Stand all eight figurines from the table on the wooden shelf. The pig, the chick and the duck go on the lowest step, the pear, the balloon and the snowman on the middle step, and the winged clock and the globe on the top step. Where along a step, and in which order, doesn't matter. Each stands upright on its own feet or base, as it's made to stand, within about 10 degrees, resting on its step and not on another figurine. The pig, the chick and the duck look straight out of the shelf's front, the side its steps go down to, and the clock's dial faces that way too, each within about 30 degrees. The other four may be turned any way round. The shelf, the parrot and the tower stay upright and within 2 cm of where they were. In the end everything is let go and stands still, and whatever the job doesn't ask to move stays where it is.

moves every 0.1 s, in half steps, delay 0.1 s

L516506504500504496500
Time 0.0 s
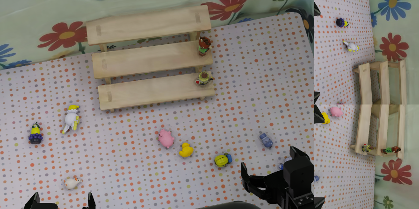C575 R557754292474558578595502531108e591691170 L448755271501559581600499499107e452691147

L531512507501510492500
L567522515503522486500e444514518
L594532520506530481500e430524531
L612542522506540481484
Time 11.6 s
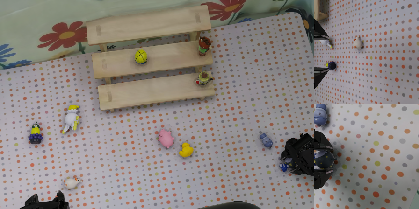C575 R584796289486599493557502418031e606710216 L438761266492588547401499485046e384660203

R491458493504496498490
R483434488509494495490e526478462
R450420493525484489490e522476446
R422416496538474482490
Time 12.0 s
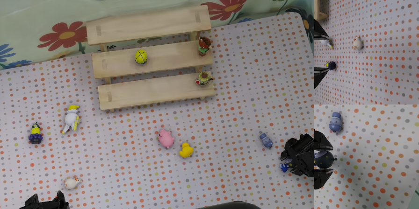C575 R580784289492600502561506421031e607708210 L438761266492588547401499485046e384660203

R399418506544468484490
R397422520544468484490
R397430540542470484490
R394436555542470484490
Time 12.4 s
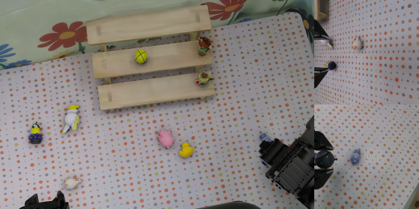C575 R561768294503595532579518441031e604708205 L438761266492588547401499485046e384660203

R398442576542470486490
R399448584537472488490
R408456595536474486490
R409460601536474486490
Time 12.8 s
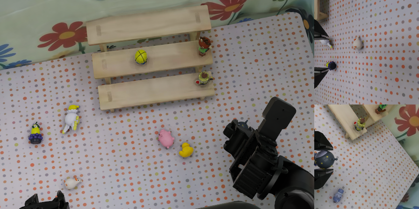C575 R541757313505579561592521466031e595714216 L438761266492588547401499485046e384660203

R414466608533476487490
R414468608533476487490
R420470610533478487490
R420474610531478487490
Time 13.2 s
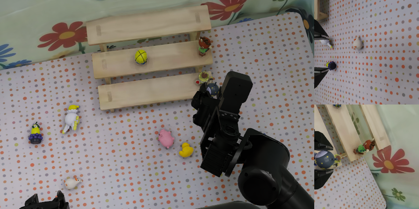C575 R526752333501564577597518484031e588717231 L438761266492588547401499485046e384660203

R424474613531478487490
R424472613531478487490
R426474613532480485490
R424474611532478485490
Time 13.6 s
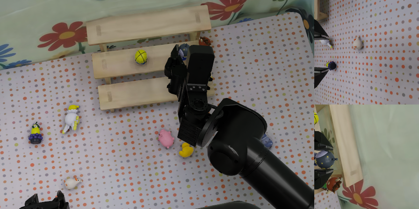C575 R511747356494545589600510502031e579716248 L438761266492588547401499485046e384660203

R436482590529480487490
R452488571525484489490
R474506538515490491490e488480543
R492512515506496497490e503486528
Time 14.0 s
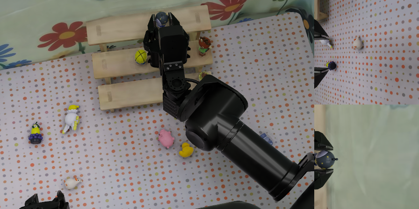C575 R500745370486531594599501514031e571712259 L438761266492588547401499485046e384660203

R502510504
hold
hold
hold
